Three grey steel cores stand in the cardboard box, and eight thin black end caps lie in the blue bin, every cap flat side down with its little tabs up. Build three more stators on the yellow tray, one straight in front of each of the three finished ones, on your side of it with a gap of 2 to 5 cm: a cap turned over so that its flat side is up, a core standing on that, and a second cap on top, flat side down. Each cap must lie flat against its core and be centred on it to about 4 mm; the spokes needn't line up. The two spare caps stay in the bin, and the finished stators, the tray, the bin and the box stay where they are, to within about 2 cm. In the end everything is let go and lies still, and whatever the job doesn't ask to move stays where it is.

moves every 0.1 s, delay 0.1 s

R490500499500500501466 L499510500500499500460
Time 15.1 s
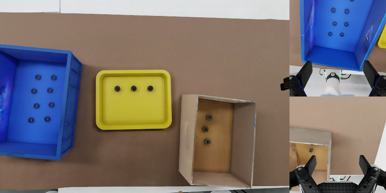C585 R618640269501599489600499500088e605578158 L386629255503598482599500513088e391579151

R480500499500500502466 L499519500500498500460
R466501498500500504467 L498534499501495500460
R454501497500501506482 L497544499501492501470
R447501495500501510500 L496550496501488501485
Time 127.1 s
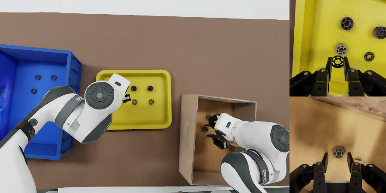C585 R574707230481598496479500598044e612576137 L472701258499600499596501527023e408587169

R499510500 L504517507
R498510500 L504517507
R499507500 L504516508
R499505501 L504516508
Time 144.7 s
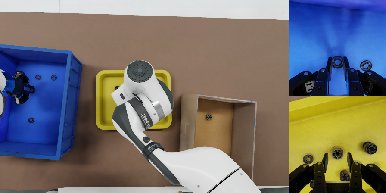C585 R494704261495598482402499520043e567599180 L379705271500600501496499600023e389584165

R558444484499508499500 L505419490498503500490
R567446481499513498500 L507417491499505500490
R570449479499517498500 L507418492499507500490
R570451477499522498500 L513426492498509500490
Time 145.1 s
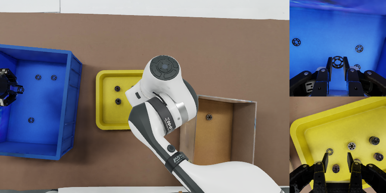C585 R507689259493598482404498527043e576590174 L380684269500600502500498600023e390580155

R568452477499526497500 L519432493498511500490
R560457478499526497500 L526452495498512500490
R553463481499525497500 L529470497498512500490
R545469484499523497500 L529484498498511501490
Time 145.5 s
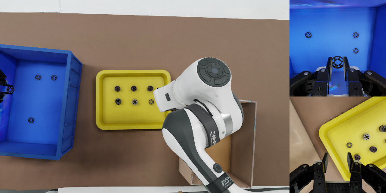C585 R527673254488598484413498550043e589581161 L387662267500600502513498599023e392579147

R543474486499524497500 L534494498498512501490
R543476488499527497500 L539497498498514501490
R546478487499529497500 L543498497498516501490
R549480485499530497500 L545498497498517501490
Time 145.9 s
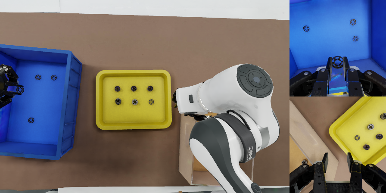C585 R537666252485598486425498566043e597578153 L397661267500600502525498597023e393578146

R551484483499531497500 L545498497498517500490
R551488481499531497500 L544498497498517500490
R551493481500531497500 L544498498498517501490
R551496481500531498500 L544498498498517501490
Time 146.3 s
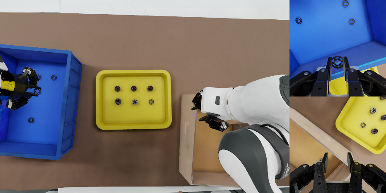C585 R550661248482598489446500584043e604576144 L411661265501600502543498590023e395578146

R550498483501531498500 L545499499498517501490
R550499483501532499500 L545500501497517501490
R549505484501532499500 L545501502497518501490
R548510485501532499500 L545503504497518501490
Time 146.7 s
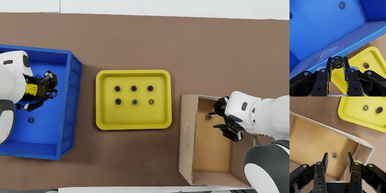C585 R564661243481598494473501596043e610576133 L425660264501600503559497581023e397579146

R541521488501531499500 L546506504497517501490
R534530491501530498500 L545509504497517501490
R524538495501528498500 L545513504497517501490
R517543498501525498500 L544516504498517502490
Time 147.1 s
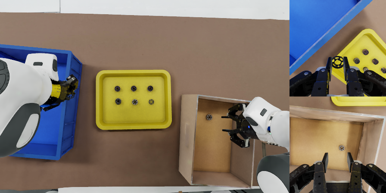C585 R576670239480598500504501600043e613577124 L441662262501600501574498567023e399579150

R512544501500521498500 L542520505498517502490
R509544503500518498500 L541523506499518502490
R507544507500513499500 L540525508500518502490
R506545510500510499500 L540527509501518502490
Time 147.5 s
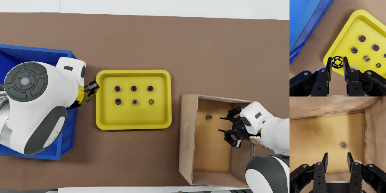C585 R579683238481598504519500598043e612577125 L455667260503600499585498552023e401581154

R504541512499507499500 L539527509501518503490
R502536513499506500500 L539527509501518503490
R501527514498505501500 L539527509502518503490
R499521514499504501500 L540527510502518503490
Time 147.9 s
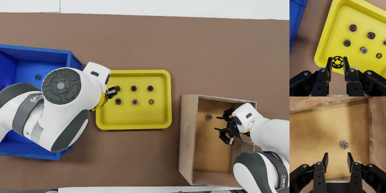C585 R580695239483598505522499597043e610576130 L467674259503600499594498535023e404582159

R498515513499504502500 L540528510502517503490
R498512512499503502500 L540528509502517503490
R497510511499502502500 L540528510502515503490
R497509511 L538528510502513503490
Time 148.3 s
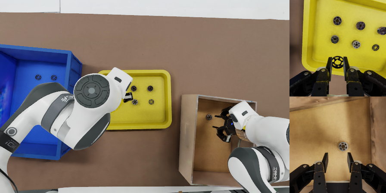C585 R580699240484599505524500597043e609576134 L479681257503600499598497519023e407585165

R497507511 L527522511501508503490
R497508511 L523520512501507503490
R496508511 L520519513502506503490
R496507510 L514515513502505503490
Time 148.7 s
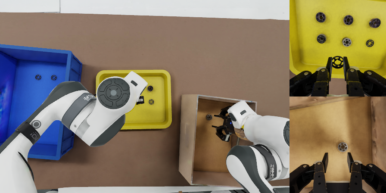C585 R580701240484599504524500597043e608576136 L487687257502600498599498510023e410588169

R496508510 L514515512502504503490
R496509511 L513514511502503503490
R496507510 L511514511502502503490
R497505510 L510514511503501502490
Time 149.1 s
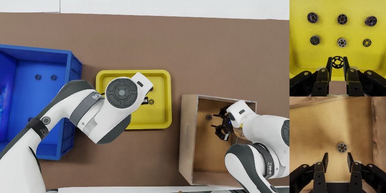C585 R580702241484599504524500597043e607576138 L490689257502600498600498507023e412589172

R497503509 L508514512503500502490
R496502509500502502500 L506515512503500503490
R496501509500502503500 L504515511502500503490
R496501509500502503500 L503516510502500503490
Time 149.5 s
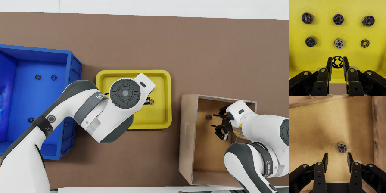C585 R580703241484599504524500597043e607576138 L491691257503600498600498506023e413591173

R496501509 L503516511502499503490
R497501509 L502517511502499503490
R496501509 L502514511503499503490
R497501508 L502512510503499503490
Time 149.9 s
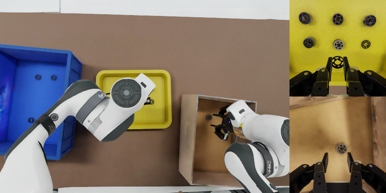C585 R580703241482598505525500597043e607576139 L492694257503600497600497506023e413591174

R498501508 L501509510503499503490
R498501508 L501508509503499503490
R498501508 L500507509503499503490
R498501508 L500507509503499503490
R498500507 L500507509503499503490
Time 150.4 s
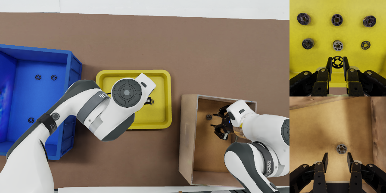C585 R580703241482598505525500597043e607576139 L492694258503600498600497506023e413592175

R498500507 L500507509503499503490
R498500506 L500508509503499503490
R499499506 L501507507502498503490
R499499505 L502506506
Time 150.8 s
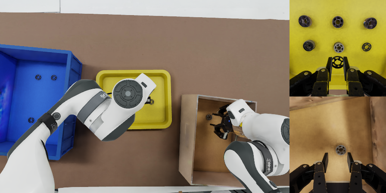C585 R580704242481598505525500597043e607576140 L492695258501600499600499505023e413592175

R499498505 L501503505
R499498505 L501502506
R499498505 L501501506
R499499504 L500501506
R499499504 L500501506
R499499504 L500502505
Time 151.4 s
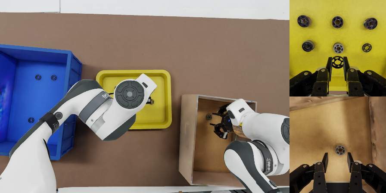C585 R580704242481598505526500597043e607576140 L492696259501600499600499506023e414592175

R499499503 L500502505
R499499503 L500502505
R500499502 L500502505
R500499502 L500502505
R500499502 L501502505
R499499502 L501501504
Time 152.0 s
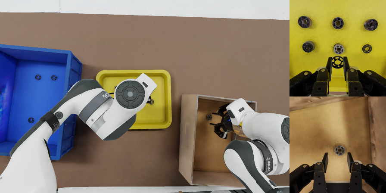C585 R580704242481598505526500597043e607576140 L492696259500600500600500507023e414592176

R499499502 L500501502
R499499502
hold
hold
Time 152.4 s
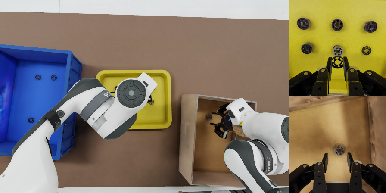C585 R579703243481598505526500597043e607576141 L492697260500600500600500507023e414593176

hold
hold
hold
hold
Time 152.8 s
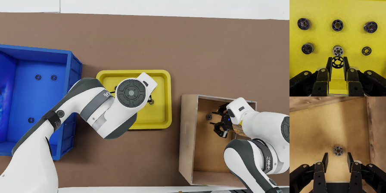C585 R579703243481598505526500597043e607576141 L492696260500600500600500507023e414593176

hold
hold
R500503498 L499506499
R499506499 L500512499
R499508499 L500517498
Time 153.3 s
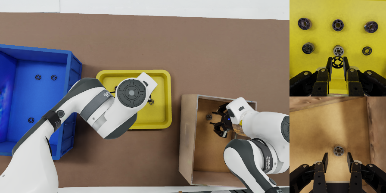C585 R579704243481598505526501597043e607576141 L492697260500600500600500507023e415593177

R499510499 L501519498
R499511500 L501518499
R499511501 L501516500
R499510502 L501514500
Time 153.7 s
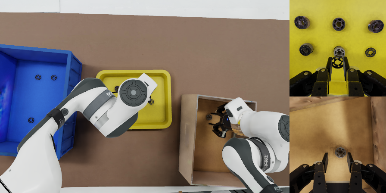C585 R579706242481598503525502597043e606576143 L492702259498600499600502507023e415595178

R499510502 L501513499
R499510502 L501512499
R500510502 L500512498
R500508501 L500512498
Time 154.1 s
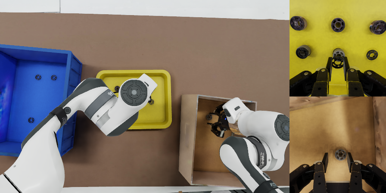C585 R578708242481598503525502597043e605576145 L492704260498600499600502507023e416595179

R501506501 L500513498
R501505502 L500510498
R501504503 L500507499
R501504503 L500506500
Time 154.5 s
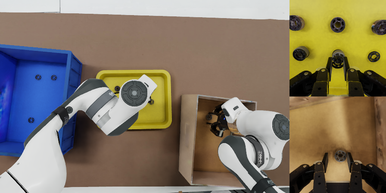C585 R578710243481598503525502597043e605576146 L492707259498600499600502507023e416596180

R501503502 L501505501
R501503502 L501505500
R501502502 L501505500
R501502502 L501504500
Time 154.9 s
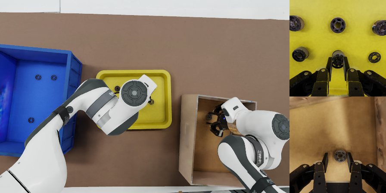C585 R578710243481598503525502597043e604576147 L492707260498600499600502507023e416596180

R501502502 L501504500
R500502502 L501503500
R500502501 L500503499
L499503499
